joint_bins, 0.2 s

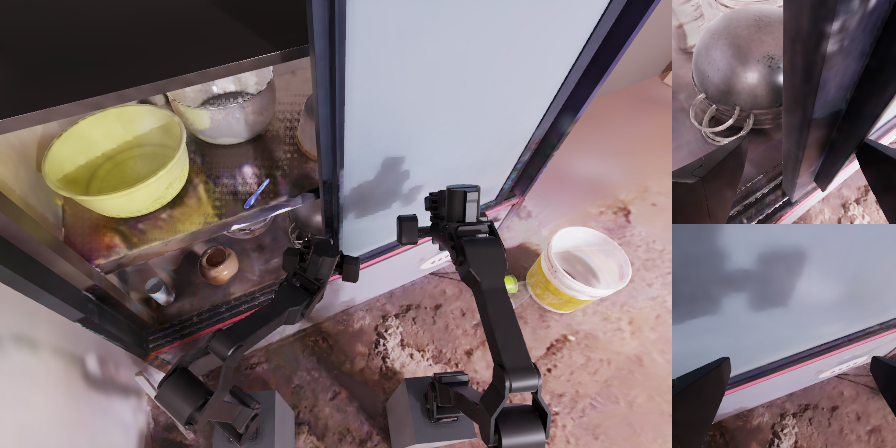R joints -1 69 73 -44 -1 0, 349 -230 276, 75 1 -66, 0 -100 -1, 86. L joints -39 86 48 3 -21 -14, 363 12 142, 82 -21 -53, -25 -97 1, 67. Camera -98 18 932, 57 -4 -82, -8 -100 -1

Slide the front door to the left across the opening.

128 128 128 128 128 128 255 129 121 122 127 125 127 196
